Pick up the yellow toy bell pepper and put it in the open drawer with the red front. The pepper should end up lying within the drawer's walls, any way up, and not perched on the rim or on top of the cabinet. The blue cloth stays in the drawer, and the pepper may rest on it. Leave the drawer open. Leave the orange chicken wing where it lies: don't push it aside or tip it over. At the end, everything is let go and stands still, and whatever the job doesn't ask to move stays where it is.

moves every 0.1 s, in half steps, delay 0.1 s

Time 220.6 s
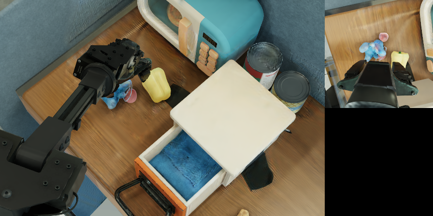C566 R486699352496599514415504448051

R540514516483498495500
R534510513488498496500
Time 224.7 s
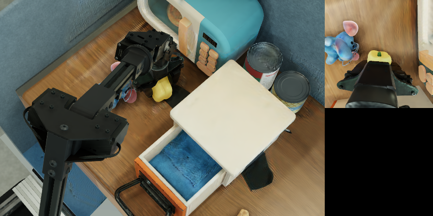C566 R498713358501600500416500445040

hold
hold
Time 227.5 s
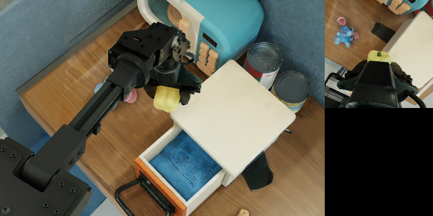C566 R502683335500600497403501525040

R512502445504534499500
R515504446504534499500
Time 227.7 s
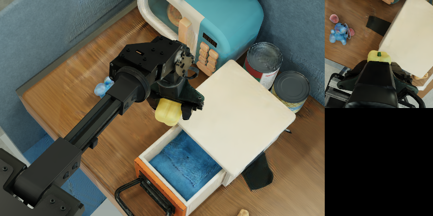C566 R503683329500600498407500537040

R513512447502534499500
R511520447502534499500
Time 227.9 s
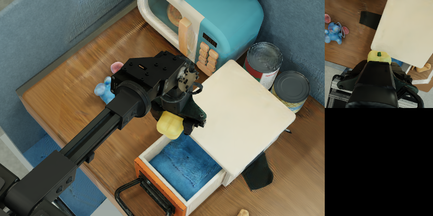C566 R504684324499600498412500548040

R510538452502524499500
R509550461500516500500
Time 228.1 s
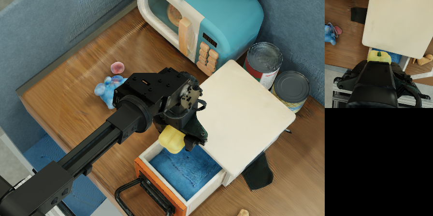C566 R505687319499600499417500556040

R505548466498512501500
R503542480
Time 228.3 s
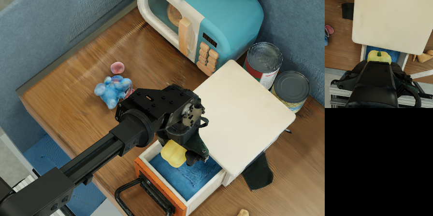C566 R506691316500600498419501559040

R503538490
R502534495
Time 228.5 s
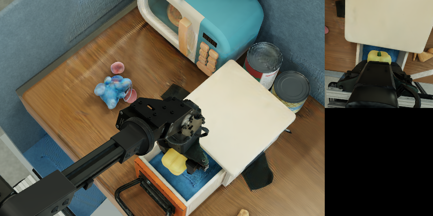C566 R506695315500600499420501560040

R501530496501498502500
R501526496
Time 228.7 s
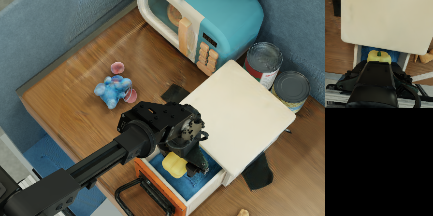C566 R506697314500600499420501560040

R501522496
R501520496
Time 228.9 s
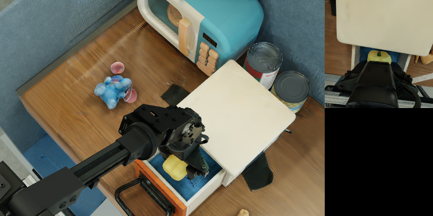C566 R506699314500600499420501560040

R501520497
R499520498
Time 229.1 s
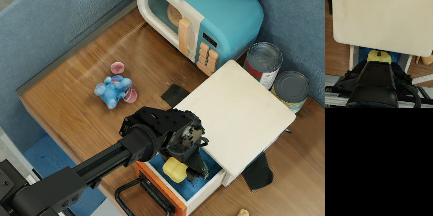C566 R506700314500600499420501560040

R499516498
R499510498
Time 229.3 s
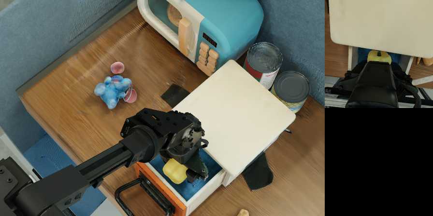C566 R506701314500600499420500560040

R500506500
R500506500
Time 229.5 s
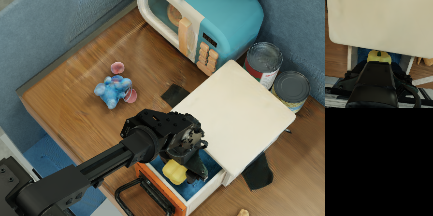C566 R506701314500600499420500560040

R500506500
R499504498
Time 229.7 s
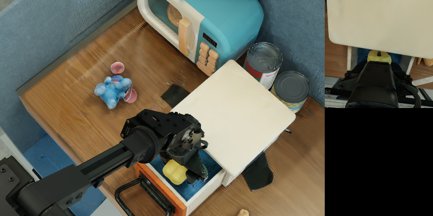C566 R506702314500600499420500560040

hold
hold
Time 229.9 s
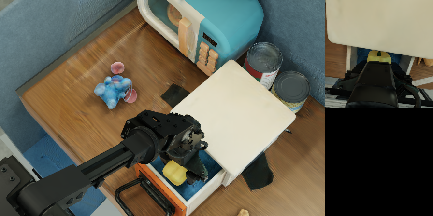C566 R506702314500600499420500560040

R500502500500498500514
R500500500500500500512
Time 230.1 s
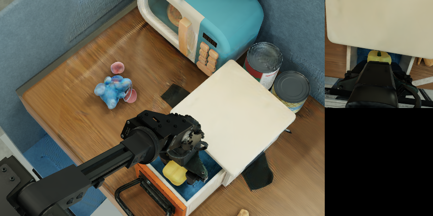C566 R506702314500600499419501559042

R500500500500500500508
hold
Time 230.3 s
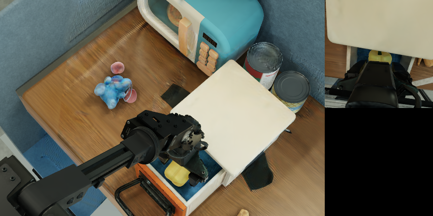C566 R506702314500600499419501559050

hold
hold
